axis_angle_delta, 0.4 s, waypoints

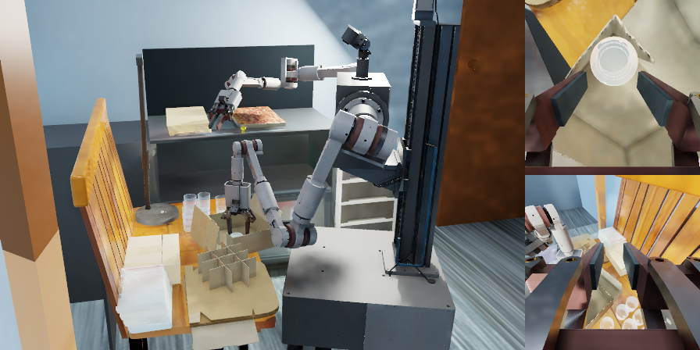R 522 -51 414, 15 89 -42, 99 -16 2, 23. L 402 136 69, 0 0 -100, 99 -14 0, 57. Camera 80 1769 897, 13 -93 -34, -99 -14 0

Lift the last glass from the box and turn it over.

right position: 0.1 0.0 0.2; rotation: -0.31 0.40 0.86 0.4; gripper: 2.4
left position: 0.3 1.1 -0.3; rotation: 0.91 0.31 0.27 0.4; gripper: 4.7
